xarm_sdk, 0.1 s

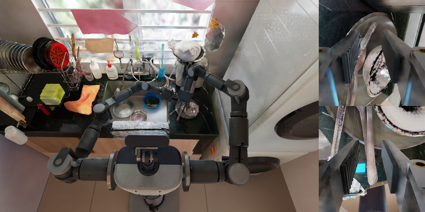R 498 -205 82, -21 9 -97, -39 -92 0, 26. L 600 -189 69, 14 -75 -64, 13 -63 77, 25. Camera -183 -45 1167, 55 0 -84, 2 -100 1
right.set_servo_cartesian([497.6, -204.8, 82.3, -179.9, 13.0, -23.2])
right.set_gripper_position(294)
left.set_servo_cartesian([600.5, -188.5, 69.2, 130.0, 0.7, 11.0])
left.set_gripper_position(283)

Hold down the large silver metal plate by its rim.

right.set_servo_cartesian([498.6, -205.8, 81.1, -180.3, 12.8, -22.8])
right.set_gripper_position(179)
left.set_servo_cartesian([600.8, -187.6, 68.9, 130.0, 0.6, 11.1])
left.set_gripper_position(0)
